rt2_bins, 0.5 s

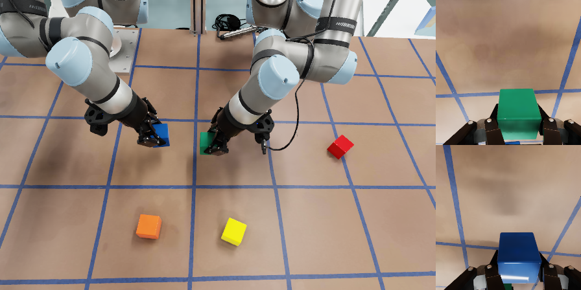R 435 -97 95, -5 41 -91, -99 -14 0, 48. L 451 38 79, -1 -42 -91, 100 -4 0, 49. Camera 816 17 706, -50 7 -86, 2 100 6

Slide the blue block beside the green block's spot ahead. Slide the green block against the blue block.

0 133 150 94 128 128 121 232 128 121 107 128 129 128 230
